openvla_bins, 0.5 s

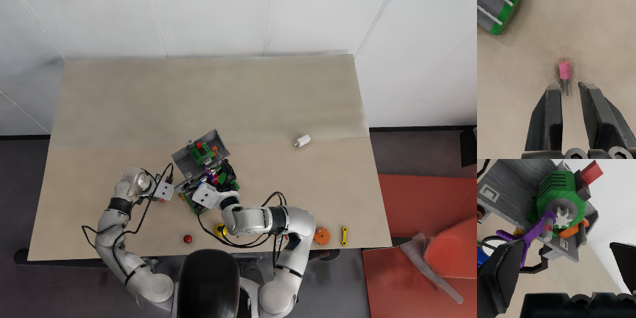R -61 36 880, -33 -68 65, 53 -71 -47, 72. L -270 127 1075, 17 42 89, -30 88 -36, 15. Camera 1092, 1 -38 -92

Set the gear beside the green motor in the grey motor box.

164 155 152 101 148 85 230 128 128 128 128 128 128 51
